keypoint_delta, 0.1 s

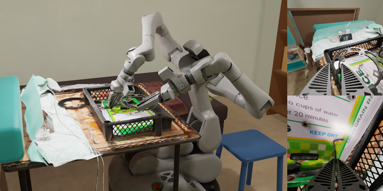R -178 683 1703, -42 87 25, -81 -24 -53, 4. L -15 557 1380, -85 53 3, 4 1 100, 30. Camera 720, 0 34 94, 100 0 0

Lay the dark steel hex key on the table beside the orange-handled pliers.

R500488500497499497504502502 L500500500499500470501501530
